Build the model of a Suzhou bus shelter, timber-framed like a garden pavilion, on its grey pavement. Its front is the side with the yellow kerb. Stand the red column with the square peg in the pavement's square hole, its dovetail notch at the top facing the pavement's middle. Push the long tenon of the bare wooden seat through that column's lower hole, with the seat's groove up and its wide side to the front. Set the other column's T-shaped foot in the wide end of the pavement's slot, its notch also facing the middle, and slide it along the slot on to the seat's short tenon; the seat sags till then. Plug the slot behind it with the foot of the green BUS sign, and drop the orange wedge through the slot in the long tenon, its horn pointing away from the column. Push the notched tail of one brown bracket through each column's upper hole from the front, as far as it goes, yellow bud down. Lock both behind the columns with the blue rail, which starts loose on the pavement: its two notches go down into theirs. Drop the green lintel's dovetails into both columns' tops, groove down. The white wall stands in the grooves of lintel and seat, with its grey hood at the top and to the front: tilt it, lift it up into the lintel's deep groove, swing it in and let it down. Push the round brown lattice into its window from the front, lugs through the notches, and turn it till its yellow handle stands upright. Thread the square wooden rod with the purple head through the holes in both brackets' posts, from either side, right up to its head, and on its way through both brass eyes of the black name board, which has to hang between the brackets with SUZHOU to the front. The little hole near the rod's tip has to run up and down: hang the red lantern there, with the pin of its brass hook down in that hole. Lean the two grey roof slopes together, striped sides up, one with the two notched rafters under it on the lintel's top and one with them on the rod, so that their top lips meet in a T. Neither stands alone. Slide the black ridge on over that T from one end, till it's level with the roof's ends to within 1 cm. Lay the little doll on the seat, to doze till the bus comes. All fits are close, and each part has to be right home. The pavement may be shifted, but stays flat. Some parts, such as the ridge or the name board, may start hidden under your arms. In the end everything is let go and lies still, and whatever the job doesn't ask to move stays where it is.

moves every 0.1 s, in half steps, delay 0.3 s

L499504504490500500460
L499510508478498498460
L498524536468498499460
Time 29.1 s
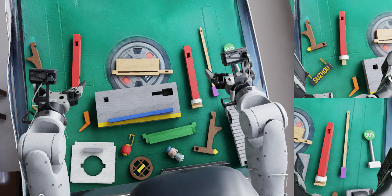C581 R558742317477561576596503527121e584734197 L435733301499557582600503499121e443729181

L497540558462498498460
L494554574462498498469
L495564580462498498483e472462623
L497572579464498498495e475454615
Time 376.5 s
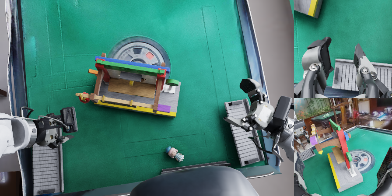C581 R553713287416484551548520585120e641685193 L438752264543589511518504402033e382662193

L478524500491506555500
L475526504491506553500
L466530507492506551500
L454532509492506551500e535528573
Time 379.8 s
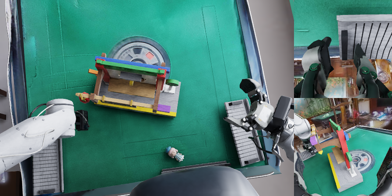C581 R553713287416484551548520585120e641685193 L411778267459591497509501400033e395672226

L494510497500500500467e503494507
L496506497500500500467e503492507
L495500503500500502480
L498500502500500500492
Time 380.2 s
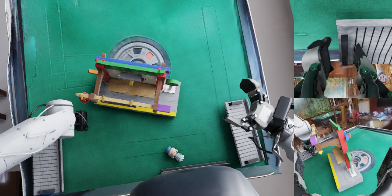C581 R553713287416484551548520585120e641685193 L410781266459591497509500400021e396672226

L498498502502500500492
L496498501502500500491
hold
hold
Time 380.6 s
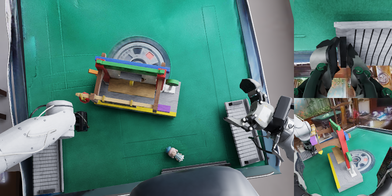C581 R553713287416484551548520585120e641685193 L410781266459591497508501400010e396671227

hold
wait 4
R504506501502492490460 L500476500
R508512501501482480460 L500450500
R531532509503474468460 L500426500
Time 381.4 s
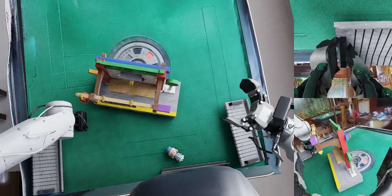C581 R553713286415485550547520586114e642684194 L410781266459591497509501400010e395670225

R550552514504470460460 L500414498
R571572524503470456460 L496396499
R579580527505470458469e502406626 L494384501502498498491
R581590527502472460485e482386661 L493378515516492490491
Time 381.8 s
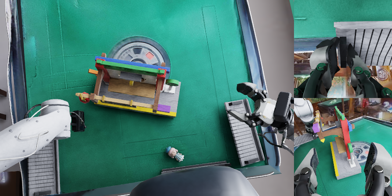C581 R558720286406502535535511593064e643677203 L409768265458591497509501400010e392665221

R570604516499470459495 L494378523525486482491e467448418
R571610512499470457500 L495380530535476473491e470462400
R567608513499470459500 L498382536542470466491
R557608513500470462500 L504390539545466461491
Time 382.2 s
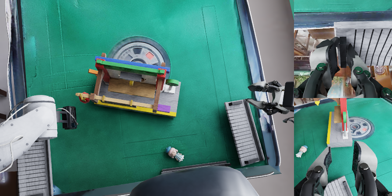C581 R574736292405526517517500598034e640664225 L408745266465593502515508401010e386657209

R549610512501470460500 L511398542543462458491
R528598505500470462500 L520408542540460456491
R510584502502470464500 L528416541538462455491
R492562499501476472500e471514530 L541424537531460456491
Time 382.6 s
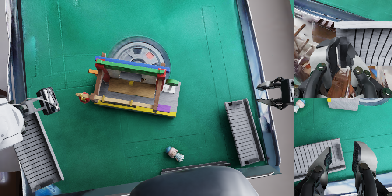C581 R586757294414551498496497600034e630663245 L409723274487596525543528414010e382654190

R480544497500480478500e481506519 L553432535527458456491
R484520497502490490500 L574442532525456457491
R490504498 L587452526521454459491
L607470517514460466491
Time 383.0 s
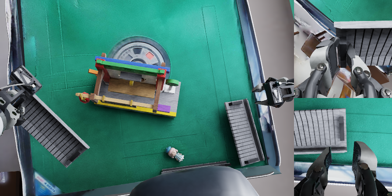C581 R587771294429569485479500598034e623666253 L417708282507588546576526440010e382655182

L616482511508466473491
L615500503505476481491
L606514499502482486491
L585524498499490492491
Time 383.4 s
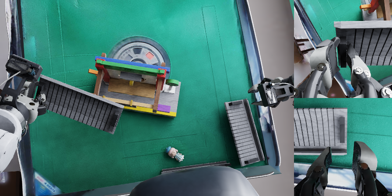C581 R585772294430569484477500597034e622666254 L436701286510580559596508473010e382653187

L567526499499496496491e510508564
L547528500e508516548
L538530500
L520516499
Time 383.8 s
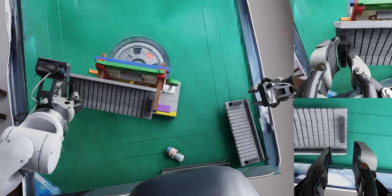C581 R585772294430569484477499597034e622666254 L452704287509578562599502484010e383650199

L508506499
hold
hold
R485516495
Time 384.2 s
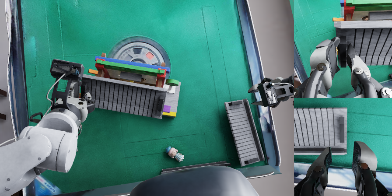C581 R586772294430569484477499597034e622666254 L457707287510578562599501483010e385652205

R473528492
R472526487
R475520490
R477518494
R479516493
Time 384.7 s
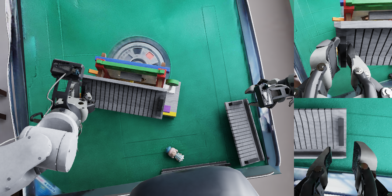C581 R582776293430570485477499597034e621668255 L457708287510578561599501483010e385652205

R485512493
R487510496
R487510496
R487510496
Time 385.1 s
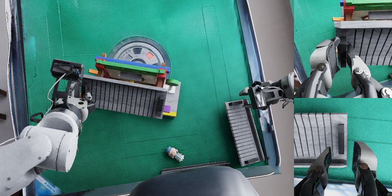C581 R579778292430570484477499597034e620670256 L457708287510578561599501483010e385652205

R487512496
R485512495
R490508496
R496502499498500500467
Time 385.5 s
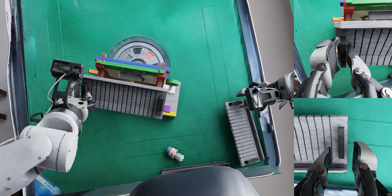C581 R577780292430569484477499597033e619671256 L457708287510578561599501483010e385652205

R498500500498500500467
R498500500500500500480
R496500497500500500491
R496500497500500500491
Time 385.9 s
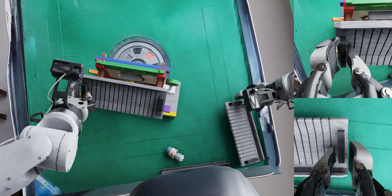C581 R576781291430569484477500597010e619671257 L457708287510578561599501483010e385652205

R498500498500500500491
hold
hold
hold
